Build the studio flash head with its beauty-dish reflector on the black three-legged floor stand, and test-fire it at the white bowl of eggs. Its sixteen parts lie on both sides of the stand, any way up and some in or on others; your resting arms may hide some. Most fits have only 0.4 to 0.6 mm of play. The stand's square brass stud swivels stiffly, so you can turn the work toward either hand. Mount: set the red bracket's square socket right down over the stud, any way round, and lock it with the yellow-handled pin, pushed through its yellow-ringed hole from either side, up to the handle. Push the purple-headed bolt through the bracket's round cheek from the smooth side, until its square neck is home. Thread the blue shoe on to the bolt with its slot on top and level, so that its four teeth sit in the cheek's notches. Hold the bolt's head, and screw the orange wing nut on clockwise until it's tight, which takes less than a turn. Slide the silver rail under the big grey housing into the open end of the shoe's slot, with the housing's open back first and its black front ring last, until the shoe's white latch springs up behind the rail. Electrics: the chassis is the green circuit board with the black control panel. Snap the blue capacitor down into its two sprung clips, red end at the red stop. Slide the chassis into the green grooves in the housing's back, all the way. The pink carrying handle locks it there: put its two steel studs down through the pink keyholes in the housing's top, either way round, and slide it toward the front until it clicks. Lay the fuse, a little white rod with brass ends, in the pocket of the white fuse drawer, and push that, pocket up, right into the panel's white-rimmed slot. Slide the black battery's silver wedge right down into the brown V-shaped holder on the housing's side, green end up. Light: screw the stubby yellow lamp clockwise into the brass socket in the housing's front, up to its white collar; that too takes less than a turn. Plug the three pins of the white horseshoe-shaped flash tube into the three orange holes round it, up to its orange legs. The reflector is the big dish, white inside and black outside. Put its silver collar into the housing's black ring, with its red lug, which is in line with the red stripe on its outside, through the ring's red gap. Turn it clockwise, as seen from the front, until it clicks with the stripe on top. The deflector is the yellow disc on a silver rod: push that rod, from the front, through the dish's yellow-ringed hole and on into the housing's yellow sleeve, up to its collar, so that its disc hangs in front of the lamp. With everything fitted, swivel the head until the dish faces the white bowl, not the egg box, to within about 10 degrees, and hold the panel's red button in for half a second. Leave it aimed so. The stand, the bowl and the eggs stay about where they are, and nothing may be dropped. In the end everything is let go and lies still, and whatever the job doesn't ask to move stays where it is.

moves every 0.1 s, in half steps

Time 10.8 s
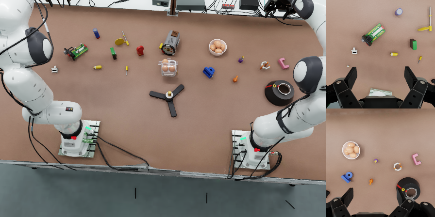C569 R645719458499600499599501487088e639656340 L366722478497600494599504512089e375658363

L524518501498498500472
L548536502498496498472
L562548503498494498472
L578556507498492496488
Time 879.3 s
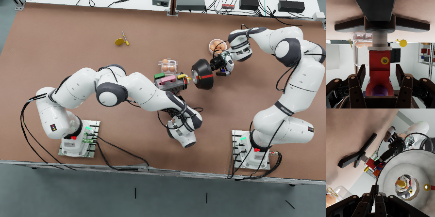C569 R554790415416503445530419449005e648694386 L511798387470525592405501469060e448702352

R479490479496500494496 L500514504494504502500
R489490480496500494495 L500514502494504502460
R493490484 L500512502494502502460
R495490484 L498510502496502502460
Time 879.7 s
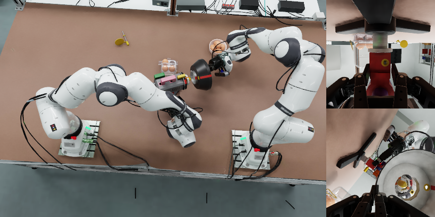C569 R553790414417503445530419450005e647693386 L511799387471526592404500470041e448702353

R495490484 L498508502496500502460
R495490484 L496506500496500502463
R498490488 L496506500498500502463
R500492492 L496506500498500502463
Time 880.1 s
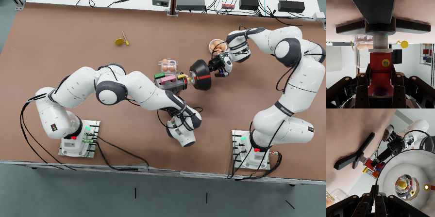C569 R552789412416504445528417451005e647692386 L511799387472527592404499471037e448702354

R502494496 L496506500
L496506500
L496506500
R500502504 L496506500
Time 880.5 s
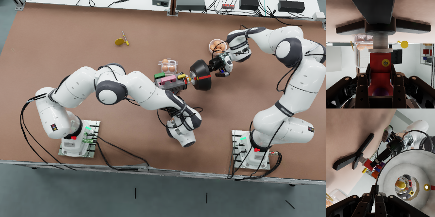C569 R552788412417505445527417451005e647690385 L511799387472527592404499471037e448702354

R500504504 L496506500
R500504504 L496506500
R500504504 L496506500
R500502504 L496506500
R500502504 L496514500
R500502504 L496522498496498500490
R500502504 L496532496
R500502504 L494540496492498500490
R500502504 L494540496492498500490
R500502504 L494546494492498500490
R500502504 L494552492490498500490
R500502504 L494556492490498500490
L492562492488498498490
L492568490486498499490
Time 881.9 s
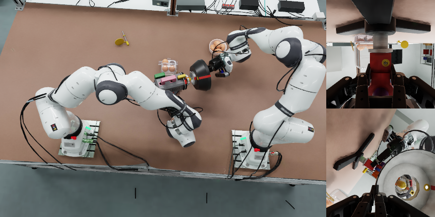C569 R552788412416505446527417451005e647691385 L511799387472527592404499471037e448702354

L492572490486498499490
L492572490486498499490
L492572490486498499490
L492572490486498499490
R502498496 L492572490486498499490
R502498496 L492572490486498499490
L492572490486498499490
L492572490486498499490
L492572490486498499490
L492572490486498499490
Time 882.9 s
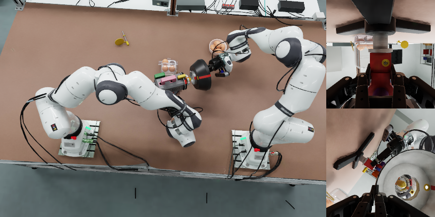C569 R552788412416504446528417451005e647691385 L511799387472527592404499471037e448702354

L492572490486498499490
R496500494502502500496 L492572490486498499490
R492500490502504500496 L492572490486498499490
R488500488 L492572490486498499490
R481500487 L492572490486498499490
R475500485 L492572490486498499490
R471502485 L492572490486498499490
R475504487 L492572490486498499490
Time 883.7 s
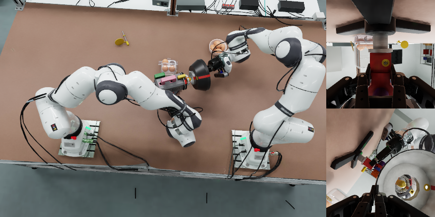C569 R550788412416503446529417452005e646691385 L511799387472527592404499471037e448702354

R480504489 L492572490486498499490
R484506491 L492572490486498499490
R488506492504504498496 L492572490486498499490
R490506492504504498496 L492572490486498499490
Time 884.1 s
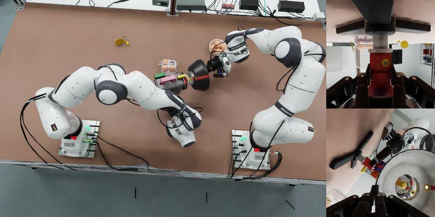C569 R549788411416503446528417451005e646691385 L511799387472527592404499471037e448702354

R490504492504504498496 L492572490486498499490
R492504490 L492572490486498499490
R496500492 L492572490486498499490
R500498496 L492572490486498499490
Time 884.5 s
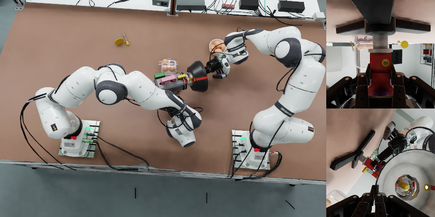C569 R548789410415504447528418450005e646691385 L511799387472527592404499471037e448702354

R502494498 L492572490486498499490
R502494500 L492572490486498499490
R502494500 L492572490486498499490
L492572490486498499490
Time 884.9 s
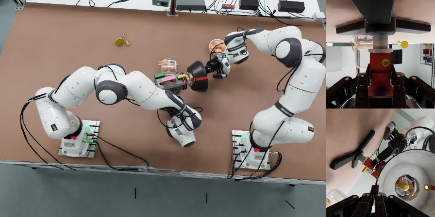C569 R548788410415505447527418449005e646690384 L511799387472527592404499471037e448702354

L492572490486498499490
L492572490486498499490
L492572490486498499490
L492572490486498499490
L492572490486498499490
L492572490486498499490
L492572490486498499490
L492572490486498499490
L492572490486498499490
L492572490486498499490
L492572490486498499490
L492572490486498499490
L492572490486498499490
L492572490486498499490
R494502500 L492572490486498499490
R488502498 L492572490486498499490
